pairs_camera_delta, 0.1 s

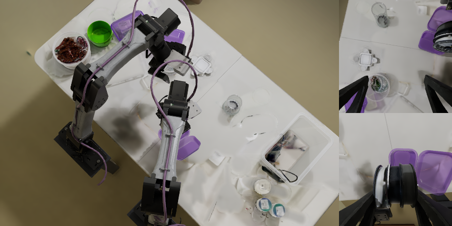R 11 37 1250, -3 18 98, 58 81 -13, 55. L 16 -148 1249, 41 48 77, -56 80 -21, 87. Camera 1379, 0 -25 -97

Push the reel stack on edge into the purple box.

R: position x=+1 y=+13 z=+5 rotation rx=-4.4 ry=+1.2 rz=+0.7 grip=-16 | L: position x=+0 y=+0 z=+0 grip=+1
